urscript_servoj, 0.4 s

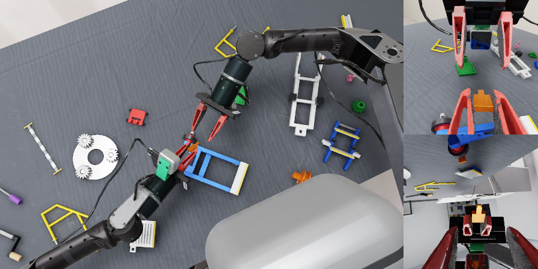R joints 27 152 -90 45 -62 111, 382 -18 191, -48 72 -51, -87 -47 16, 45. L joints -4 130 -45 104 25 -78, 355 33 176, 43 -87 -23, -87 -47 15, 15. Camera 217 68 923, 21 -10 -97, -44 -90 0
servoj([0.4746, 2.6489, -1.5723, 0.7868, -1.0802, 1.9335]) # right
rq_move(128) # right
servoj([-0.0734, 2.2688, -0.7892, 1.8084, 0.4302, -1.3536]) # left
rq_move(213) # left

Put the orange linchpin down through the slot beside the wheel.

servoj([0.4862, 2.6468, -1.5663, 0.7941, -1.0816, 1.9380]) # right
rq_move(56) # right
rq_move(255) # left
